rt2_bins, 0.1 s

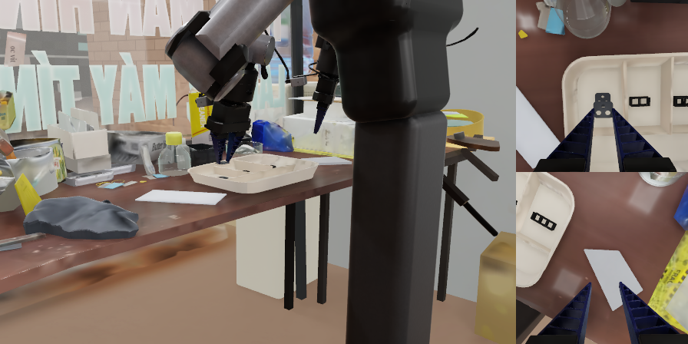R 302 -239 102, 26 14 -95, 48 -88 1, 42. L 347 95 57, 31 -1 -95, -5 -100 -1, 28. Camera -508 952 285, 64 -74 -21, -76 -65 0

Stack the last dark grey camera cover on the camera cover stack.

0 128 128 128 128 128 128 147 129 128 125 128 128 128 201
